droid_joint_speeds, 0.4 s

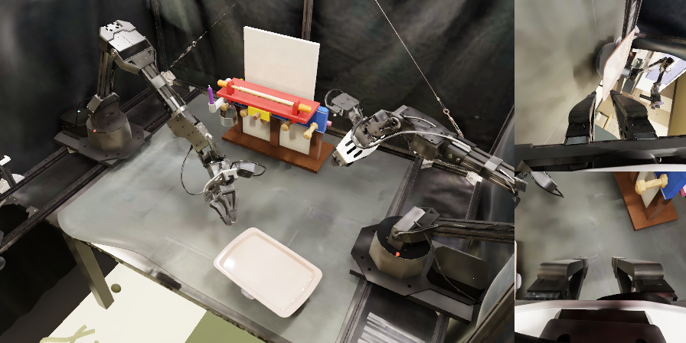R joints -18 -55 51 0 58 -1, 64 -266 214, 18 55 -82, 96 -28 2, 29. L joints -3 25 19 -111 28 26, -139 -81 85, -50 -72 -48, -7 -52 85, 22. Camera -682 -461 855, 64 36 -68, 49 -87 0

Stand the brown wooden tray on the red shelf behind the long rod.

[0.00, 0.00, 0.00, 0.00, 0.00, 0.00, 0.51, -0.03, 0.08, -0.06, -0.04, -0.01, 0.04, 0.63]
